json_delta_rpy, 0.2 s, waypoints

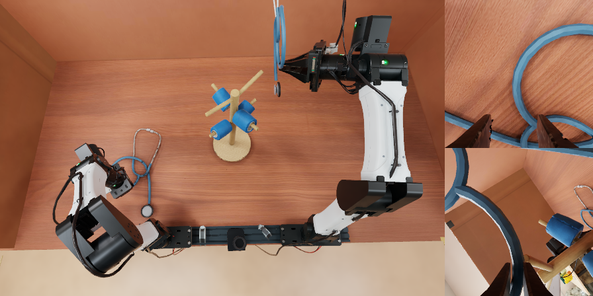R 411 -124 399, 33 88 -34, -58 -10 -81, 11. L 181 386 57, 1 0 -100, 82 57 0, 33. Camera 26 32 905, 32 1 -95, -2 -100 -2

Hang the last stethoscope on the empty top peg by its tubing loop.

{"right": {"rotation": {"roll": 0.0, "pitch": -0.1, "yaw": 0.0}, "grip": 0.00}, "left": {"position": {"x": -0.1, "y": 1.7, "z": -3.5}, "grip": 0.34}}
